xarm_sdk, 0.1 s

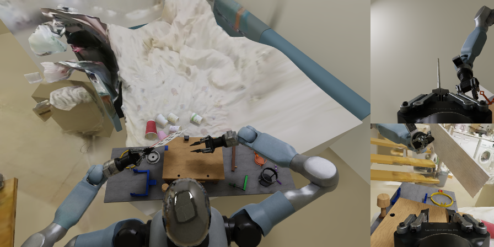R 415 -46 297, 1 93 -36, 98 6 19, 31. L 376 141 403, 33 -92 20, -71 -38 -60, 3. Camera -92 0 1296, 56 -2 -83, -5 -100 -2
right.set_servo_cartesian([415.1, -46.2, 296.7, 152.6, -65.8, 118.9])
right.set_gripper_position(252)
left.set_servo_cartesian([376.1, 141.0, 403.5, -71.7, -51.0, -174.9])
left.set_gripper_position(23)

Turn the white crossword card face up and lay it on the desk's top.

right.set_servo_cartesian([448.0, -41.4, 342.7, 133.0, -66.1, 143.8])
right.set_gripper_position(238)
left.set_servo_cartesian([365.8, 165.8, 405.4, -67.0, -48.5, -187.5])
left.set_gripper_position(0)
